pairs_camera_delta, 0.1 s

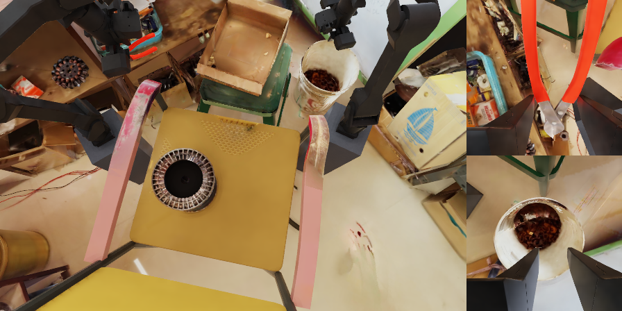R 337 -422 954, -5 18 98, -25 -95 17, 26. L -277 -277 713, 14 7 99, 16 98 -9, 36. Camera 903, 0 -25 -97

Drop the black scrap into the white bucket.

R: position x=-51 y=+1 z=-41 rotation rx=-2.7 ry=-3.0 rz=-4.1 grip=+1 | L: position x=+0 y=+0 z=+0 grip=-36
